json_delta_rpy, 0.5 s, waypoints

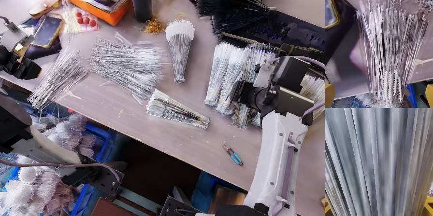R 432 -173 169, 37 9 -92, 13 -99 -4, 60. L 243 521 147, 30 -11 -95, -19 -98 6, 93. Camera 150 -2 784, 21 8 -97, 42 -91 1

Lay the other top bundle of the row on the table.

{"right": {"position": {"x": -43.5, "y": 84.0, "z": 26.9}, "rotation": {"roll": 4.8, "pitch": -2.8, "yaw": 18.3}, "grip": 0.21}, "left": {"position": {"x": 1.7, "y": 0.4, "z": 18.7}, "rotation": {"roll": 2.1, "pitch": -1.5, "yaw": -0.5}, "grip": 1.00}}
